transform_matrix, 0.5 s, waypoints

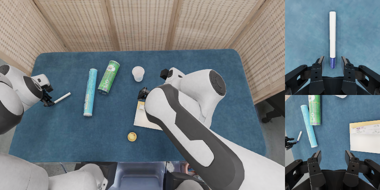R 368 21 262, 7 54 -84, -10 -83 -55, 50. L 360 569 53, 0 0 -100, -72 -70 0, 36. Camera 158 1 878, 35 6 -93, 15 -99 -1
right matrix: 0.992 -0.103 0.067 0.368 -0.123 -0.831 0.542 0.021 0.000 -0.546 -0.838 0.262; gripper: 0.050
left matrix: 0.698 -0.716 -0.004 0.360 -0.716 -0.698 0.000 0.569 -0.002 0.003 -1.000 0.053; gripper: 0.036

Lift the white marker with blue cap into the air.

right matrix: 0.992 -0.105 0.068 0.368 -0.125 -0.831 0.542 0.021 0.000 -0.546 -0.838 0.262
left matrix: 0.707 -0.707 -0.002 0.362 -0.707 -0.707 -0.002 0.568 0.000 0.003 -1.000 0.020
